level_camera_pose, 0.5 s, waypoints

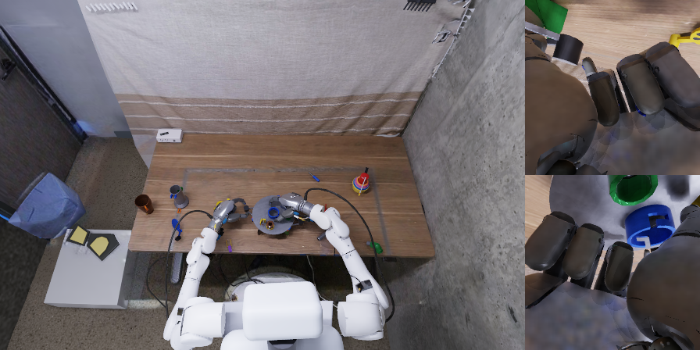R 40 1302 619, -50 86 -12, 24 1 -97, 75, tips -60 -122 234, -60 -209 235, -22 -142 136, 2 -144 130, 17 -149 127. L -106 1331 650, 68 71 20, -28 0 96, 45, tips -77 142 216, -74 196 217, -40 150 120, -16 154 117, 1 158 112. Camera 1402, -1 84 54, 100 2 0
R510826405450586488524501403075t500500500i500500500m500500500r500500500l500500500 L474833413568571520472500596045t500500500i500500500m500500500r500500500l500500500

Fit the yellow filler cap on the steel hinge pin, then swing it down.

R520814406450586489521500402072 L465826413560578518468502595043
